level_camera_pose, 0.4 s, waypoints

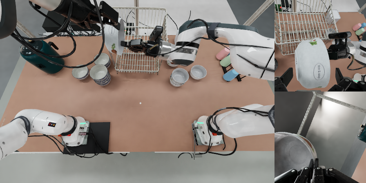R -74 403 401, -98 -22 3, -19 89 41, 7. L -106 282 353, 42 83 37, 90 -33 -29, 89. Camera 936, -1 93 36, 100 2 0
R482601350402478503481589541007 L474571338542583537590467471089

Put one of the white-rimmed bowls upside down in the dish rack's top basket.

R482601350402478503481589541000 L474572339544581538589466470089
